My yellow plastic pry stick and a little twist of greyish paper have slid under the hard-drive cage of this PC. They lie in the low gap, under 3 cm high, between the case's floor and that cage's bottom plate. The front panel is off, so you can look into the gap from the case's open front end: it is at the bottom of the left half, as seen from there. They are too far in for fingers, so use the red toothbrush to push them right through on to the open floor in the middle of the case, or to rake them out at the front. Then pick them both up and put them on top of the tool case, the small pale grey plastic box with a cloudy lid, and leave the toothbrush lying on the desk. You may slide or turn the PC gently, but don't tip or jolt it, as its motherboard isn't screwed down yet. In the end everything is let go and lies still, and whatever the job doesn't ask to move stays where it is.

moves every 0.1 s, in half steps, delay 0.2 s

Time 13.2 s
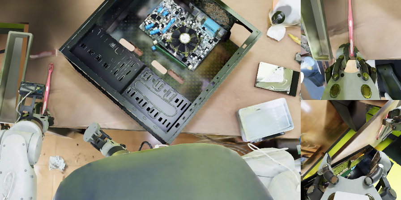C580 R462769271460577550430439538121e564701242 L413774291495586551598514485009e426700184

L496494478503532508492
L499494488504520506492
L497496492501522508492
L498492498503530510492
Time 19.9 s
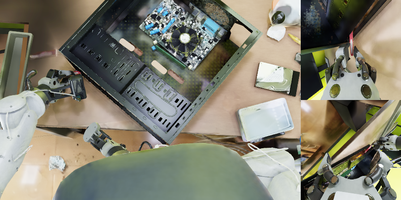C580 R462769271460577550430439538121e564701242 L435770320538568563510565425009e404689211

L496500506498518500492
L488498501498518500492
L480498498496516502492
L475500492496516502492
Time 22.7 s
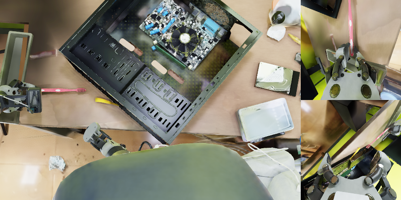C580 R462769271460577550430439538121e564701242 L408769307545578543498549413009e392678214

L500498506498492498492
hold
L504500500
L504498502
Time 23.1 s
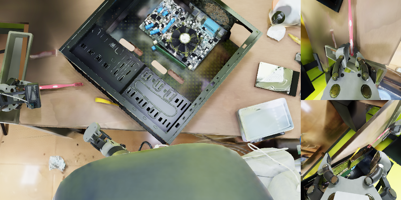C580 R462769271460577550430439538121e564701242 L407769308542579544504547412009e392678214

L504498502
hold
hold
hold
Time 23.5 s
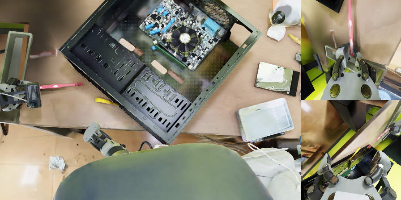C580 R462769271460577550430439538121e564701242 L407769308542579545504548412009e392678214

hold
L506510500502502500492
L510520501
L514524499500504502492
L516518501500506502492
L520512504500510500492
L522510504500512500492
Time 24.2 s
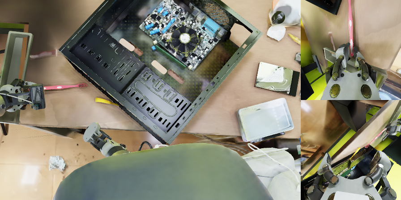C580 R462769271460577550430439538121e564701242 L410773308543578544503548412009e394680215

L526506502500516500492
L530502498500516502492
L533500495500516502492
L541500491500518500492
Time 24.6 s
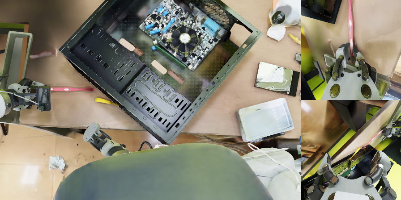C580 R462769271460577550430439538121e564701242 L415774308548578540495548412009e396680219

L543500493500520500492
L541500495502520502492
L532498501502518502492
L528498502500518500492
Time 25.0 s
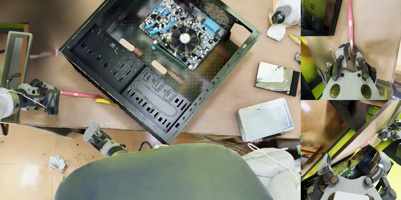C580 R462769271460577550430439538121e564701242 L423774307552578534484548414009e397680221

L516498503500516500492
L504500500502514502492
L498502496502512502492
L500502494500512502492
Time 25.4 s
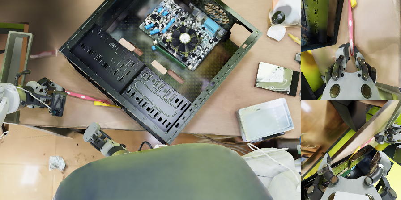C580 R462769271460577550430439538121e564701242 L428774307556578527474548416009e399680224

L503502492500514502492
L505500492500516500492
L503500490500514502492
L501500492500512502492
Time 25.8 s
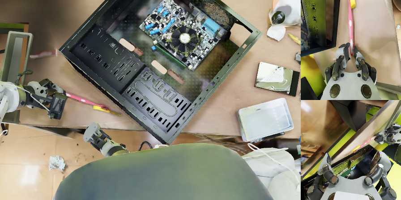C580 R462769271460577550430439538121e564701242 L429774305558578522466548419009e399679227

L498498496500508500492
L492498501
R498502504 L484492505502492500492
R495502508500504500500 L475486508504486500492
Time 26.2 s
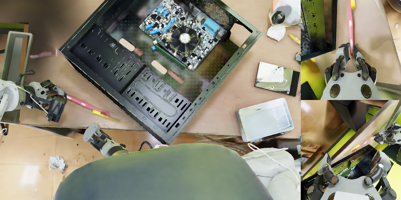C580 R462769271460577550430439538121e564701242 L430774304560578518461548422009e400678228

R495500512502506500500 L467486507504482498492
R493500509500506500500 L467488505504480498492
R495502508500506500500 L462492501504476498492
R495502508500506500500 L458492497506472496492
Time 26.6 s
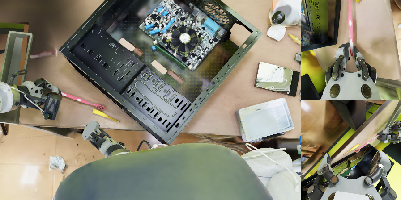C580 R461769273461577551431439539121e563701242 L425771306558577526469551419009e397678224

R495502508500506500500 L458496493508470497492
R495502508500506500500 L463498489508470497492
R496502506 L479500492506482498492
R496502504498504500500 L481502490506482498492
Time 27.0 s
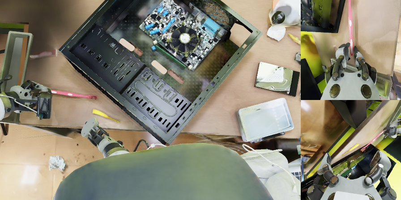C580 R460769275463576553432439541121e560701241 L418770306553574542487555418009e393678215

R498502506498506500500 L480500494508478499492
R498500506 L483504489504484500492
R498502504 L489502491504486500492
R498502504500504500500 L486500495506482498492
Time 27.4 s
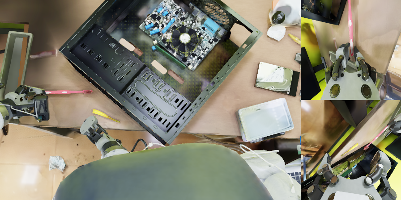C580 R459769276465577553433439543121e559701241 L414770304547571552500559419009e391679207

R498502506 L487502491506482498492
R496500506500506502500 L487504487506482500492
R495502508 L489502487508480501492
R496502504500504500500 L491502487506482500492
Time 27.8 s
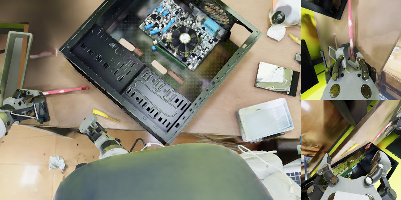C580 R459770277466577554434439545121e557701240 L412770303541569561510563423009e391680201

L497502492502492500492
hold
L496498502
hold
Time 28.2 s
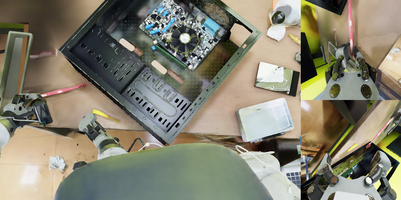C580 R458770278467576555435439546121e556701240 L411771302535567566517565426009e391681197

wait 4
R500498504493512507460
R497494508487524515460
R497492508482530519460
R496494506482530519460
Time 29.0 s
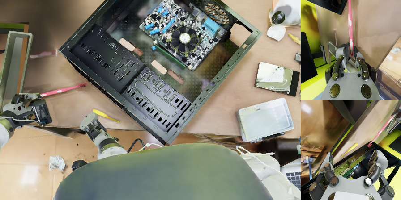C580 R458769278467577555441438552101e556702239 L410770302535566566517565426009e391681197

R495492508485530517460
R495492508485530517472
R495494508484528519488
R498496506484528519500
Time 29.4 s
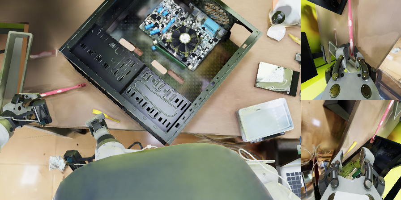C580 R458768280469579553462439569046e554703235 L410770302535566566517565426009e391681197

R497498508484530519500
R495498508482530519500
R497500508483530517500
R499500510485530517500
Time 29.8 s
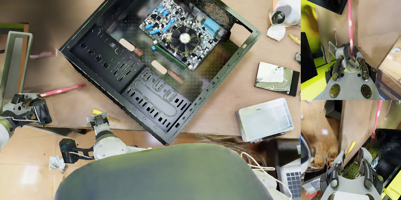C580 R457767282469581550487444582039e553704231 L410770302535566566517565426009e391681197

R499502508484528519500
R497504510484528519500
R499506510485530517500
R497506510484530519500
